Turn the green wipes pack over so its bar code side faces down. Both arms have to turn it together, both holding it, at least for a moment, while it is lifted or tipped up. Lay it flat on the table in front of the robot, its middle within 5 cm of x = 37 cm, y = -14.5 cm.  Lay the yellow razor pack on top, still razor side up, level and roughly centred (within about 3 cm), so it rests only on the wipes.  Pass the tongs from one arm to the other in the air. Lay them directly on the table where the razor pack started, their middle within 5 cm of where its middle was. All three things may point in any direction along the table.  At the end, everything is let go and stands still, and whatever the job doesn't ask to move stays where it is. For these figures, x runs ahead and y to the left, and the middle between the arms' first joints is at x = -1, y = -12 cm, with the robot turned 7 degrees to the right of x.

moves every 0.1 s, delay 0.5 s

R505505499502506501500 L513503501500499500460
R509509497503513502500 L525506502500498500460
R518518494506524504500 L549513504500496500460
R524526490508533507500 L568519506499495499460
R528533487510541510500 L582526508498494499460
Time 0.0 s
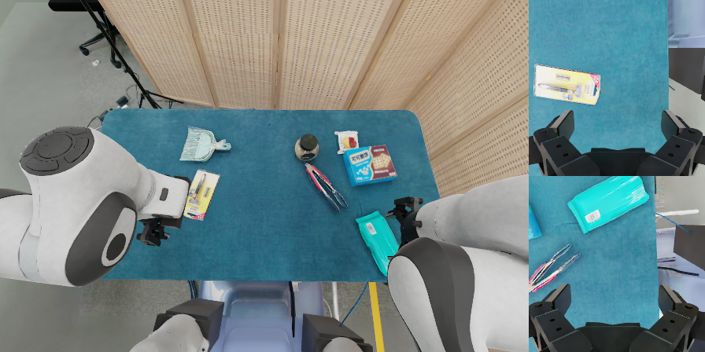C568 R572636264500600503486503401085e553554144 L445639278498600499488499401085e430555161

R530536484512546512500 L588531509497494500460
R531537482512548514500 L590532511497493500475
R531537482512549515500 L591530513496493499490
R530536483511549517500 L592529514496493498500
R530536484511548519500 L593529515495493498500
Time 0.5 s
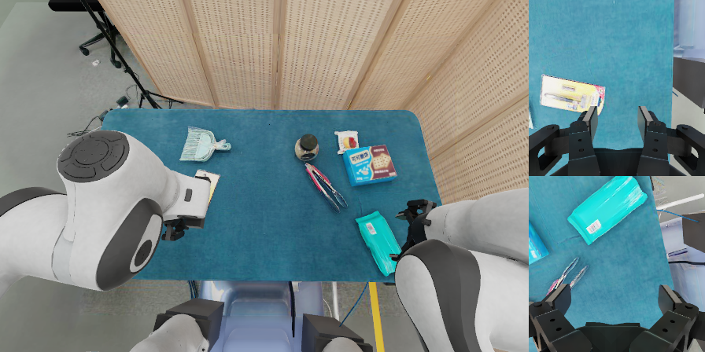C568 R578640264499600508462507408085e550555144 L457640278498600502492502400033e431554163

R530536485509548521500 L594530514495493498500
R531537486508547522500 L595530514495492498499
R532539488507547524500 L594531514496492499499
R533542489505546526500 L593531515496493500499
R531545488503545528500 L593531516496493500499
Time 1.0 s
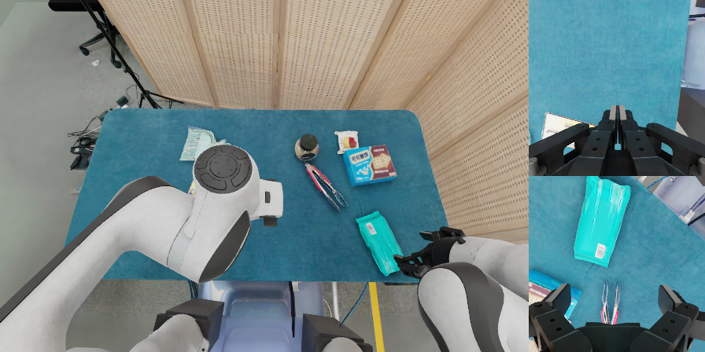C568 R592653259492596525415507448085e545556143 L489649280497600504499504400001e437549178

R529548487501544529500 L594532516496493499499
R522550487500543530500 L595532516497493499499
R517551486499542532500 L596533516497493499499
R512552485499539533500e549486555 L596533515497493499499
R511551484499537533500e545487566 L596533515497493500499
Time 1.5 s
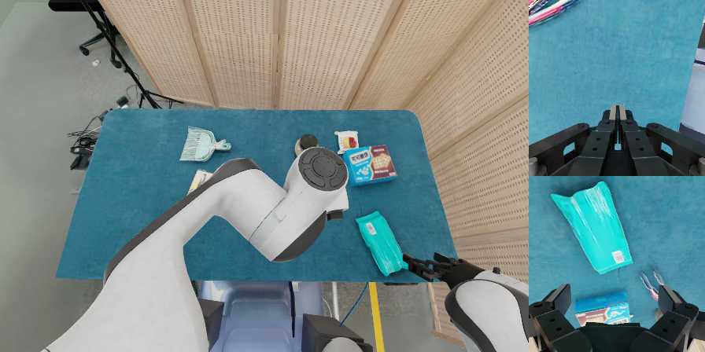C568 R604664254486588546402482505085e548554146 L523657282498600503509503400001e447547202

R510548484498532530500 L593534516497493501499
R509546485497528528500 L592534517497493502499
R508537489497520521500 L587543517498492502499
R507531492496515516500 L583552517499492502499
R506521496496508509500 L562566515499492502499
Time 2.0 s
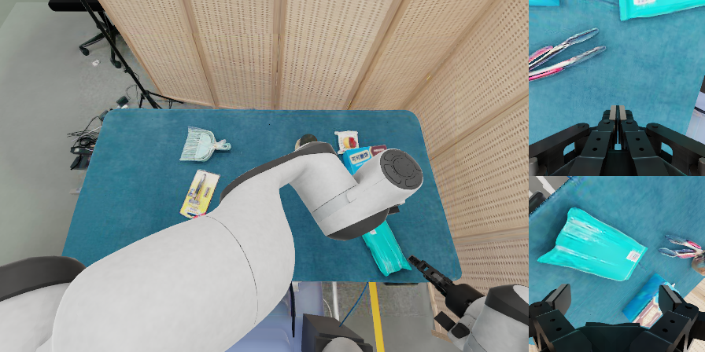C568 R610680248480577561435443551085e563550156 L557665285501600502517502401001e461557227

R504514499497504504500 L542576513499492502499
R503508502 L522568511499494502499
R501505503 L511554511500495502499
R501504503 L507530510501497501499
R500504502 L505513509502498501499
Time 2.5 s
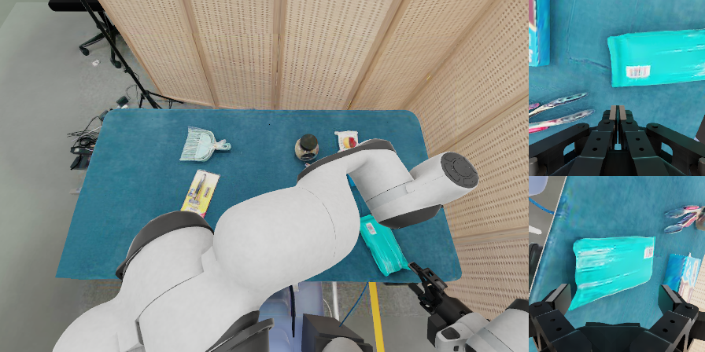C568 R611692243478570568474429565085e573547174 L588676287501600500525500403001e481577241

R500505501 L505503507503499500499
R501505500 L505501505503499500499
R501504499 L503503503
R501503499 L502504502
L502504502
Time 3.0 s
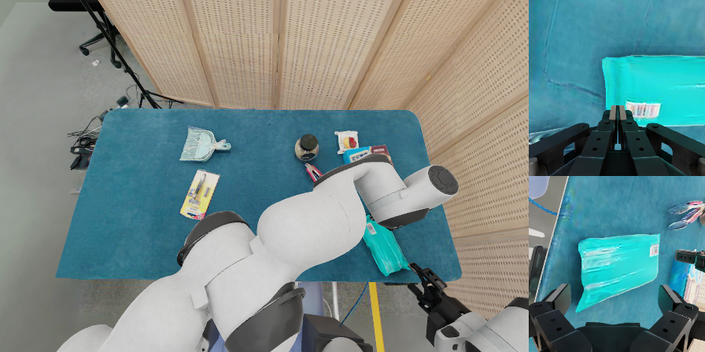C568 R612694243478570568477429567085e574547179 L595697288500600497531497405001e491593245

L502504502
L502504502
R499498500 L502503502
R499498500 L501503501
R499498500 L501502501
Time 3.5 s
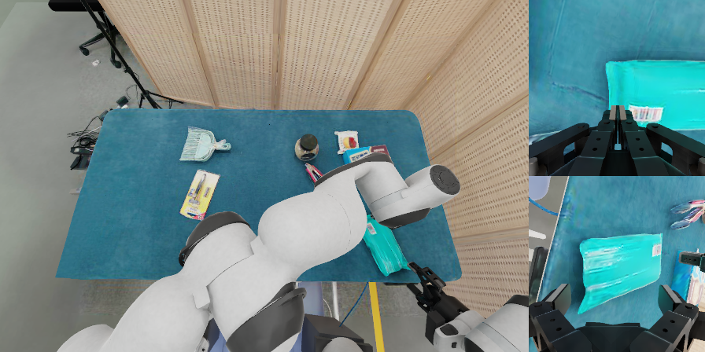C568 R612695243478571567478430568085e575548182 L596697289500600499532499405001e492594245

R499498500
R499498500
R499498500
R499498500
R499498500
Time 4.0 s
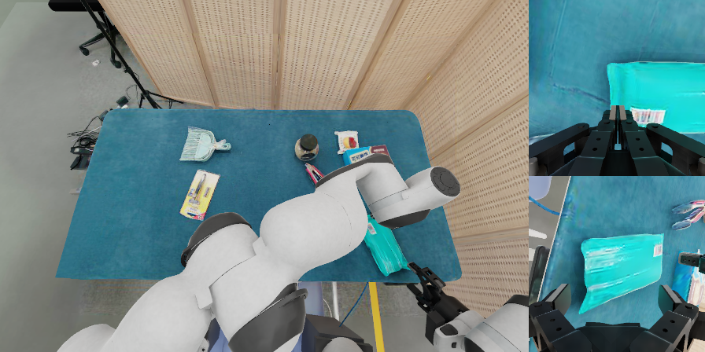C568 R612695243478571567478430568085e575548182 L596698290500600500532500405001e492595245

R499501503 L499508500
R498504505 L499518501500499500499
R498507507501499500500 L499526502
R497512507 L499531503500498500499
R497516507498498501500 L500527502
R499520506497498501500 L501520502
R500521507496497500500 L501513503
R501522507496497500500 L501510502
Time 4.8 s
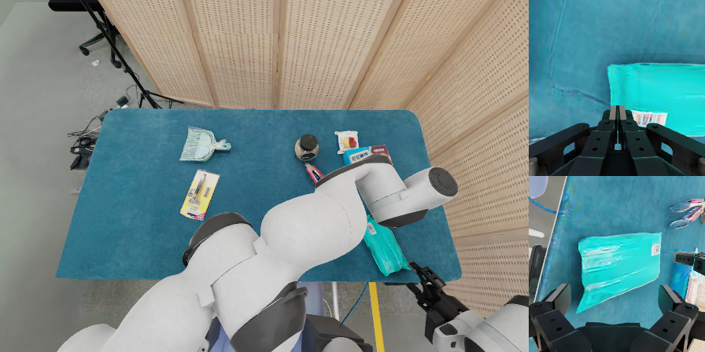C568 R612695244478570568478429566085e575548183 L596700290500600500532500405001e493596245

R501521507496497500500 L500513502
R501519506496497500500 L500516502
R501516503496498500500 L500515501
R501513502496498500500 L500513501
R500510501497499500500 L499511500
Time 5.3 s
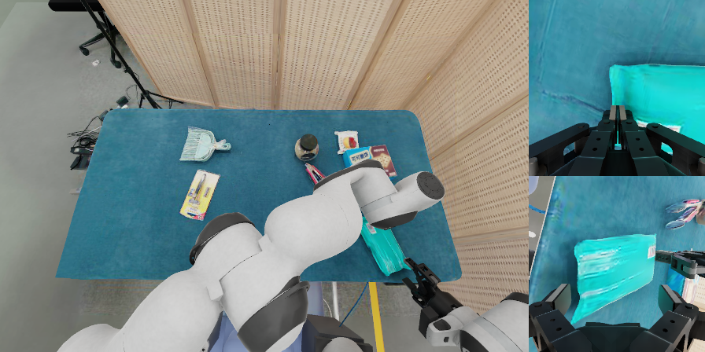C568 R611697247478568570478427564085e576548189 L596708291500600499533500406001e494600246

R500508501 L499509499
R500507501 L499508499
R500508501 L499508499
R500507500 L499507499
R500506500 L499506498
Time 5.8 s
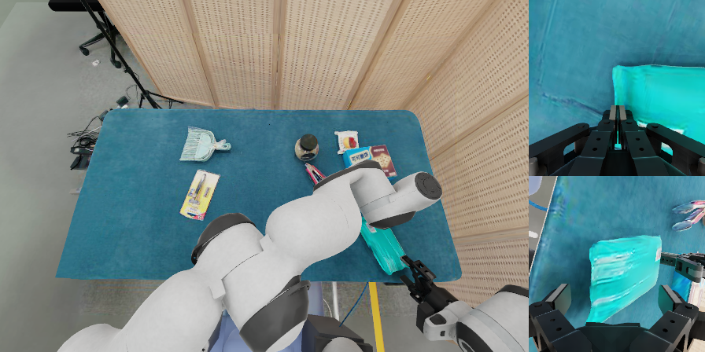C568 R611700249477569569476428565085e577550198 L596709292500600500533500406001e494602246

R500504500 L499506499
L499505499
L499505499
L499505499
R500498500 L499505499
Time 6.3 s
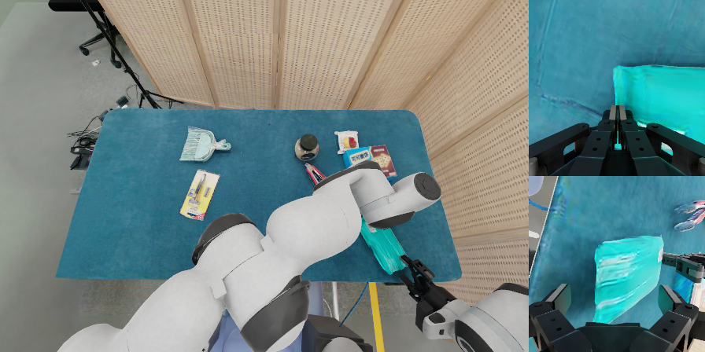C568 R611701249477570568476428566085e577550199 L596710292500600500533500406001e494602246

R500498500 L499504499
R500498500 L499504499
R500498500 L499504499
R500498500 L499504499
R500498500 L499504499
R500498500 L499504499
L499504499
R497501510 L499504499
R494504519 L499504499
R491507525 L499504499
R490511527 L499504499
R493512518498497500460 L499504499
R497512509497497500460 L499504499
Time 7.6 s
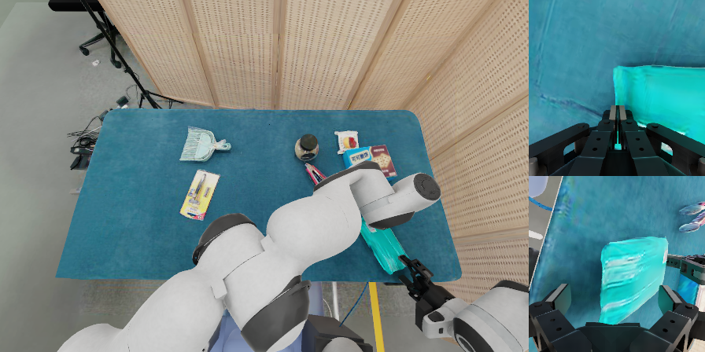C568 R611703249476571567476429566085e577551202 L596711292500600500534500406001e495602246

R500510502497498500460 L500504498
R501507502498499500460 L500503497
R500505504499499500460 L500503497
R500503505499499500460 L501502496
R500502506499499500467 L501500496
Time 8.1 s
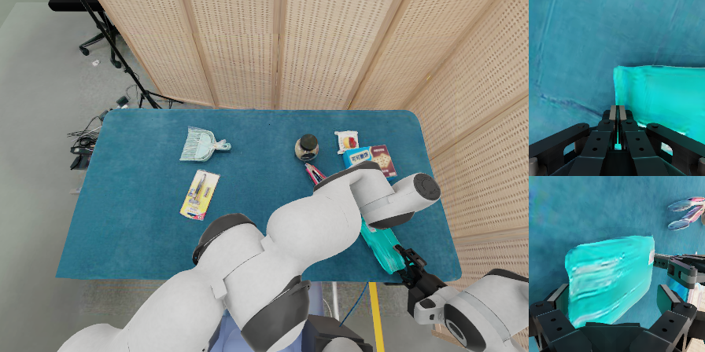C568 R608703257477569569477428565074e576552205 L596711292500600500534500406001e495602246

R499502506500499500468 L501500496
R499502505500499500468 L501499496
R499502505 L501499496
R499502505 L501499496
R499502505 L501499496
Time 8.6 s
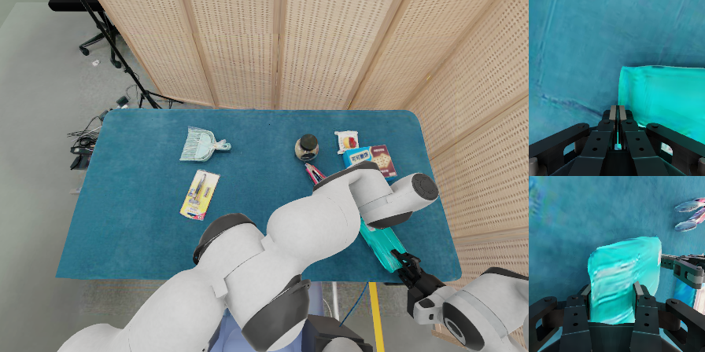C568 R608704256477570567477429566032e576553207 L595712292500600501534501406001e495603246

R499502505 L501499496
R499497505 L499490502
R499491505 L497480507
R499483505 L493466516
R499474504 L490452524
R498468502 L488449525
R498464498 L487449524
R497467495 L488460516
R496472491501501500471 L490471508497501500499
R494481488500500500473 L492479503496501500499
R493486489501500500473 L493482501496501500499
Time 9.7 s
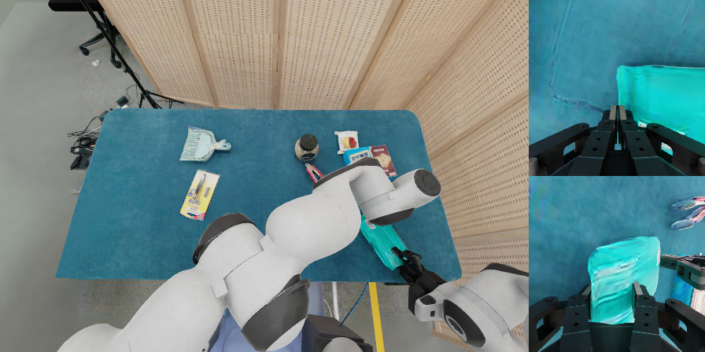C568 R609702258476570567476429566030e576552206 L595708296500600502535502406001e494602247

R494489490501500500473 L494482502497502499499
R495490490 L495482503497502499499
R496491491 L494483504
R496490491 L494486503
R496489494 L496491501
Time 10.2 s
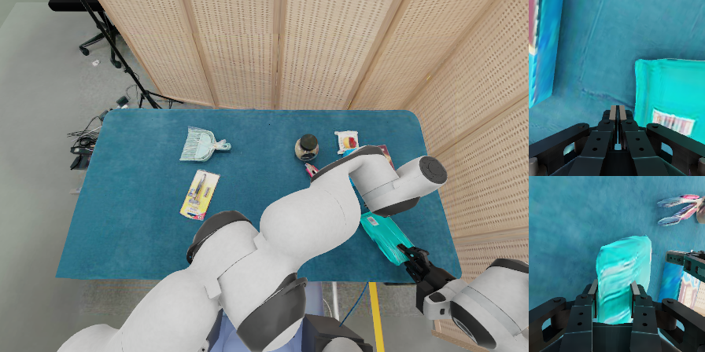C568 R610695260477571566477430567027e574549195 L594701300499600502535503406001e493600247

R497488499503499500490 L498498498
R498488504504500500490 L499503496
R500490505503500500490 L499505496
R501494504 L499504498
R502498502
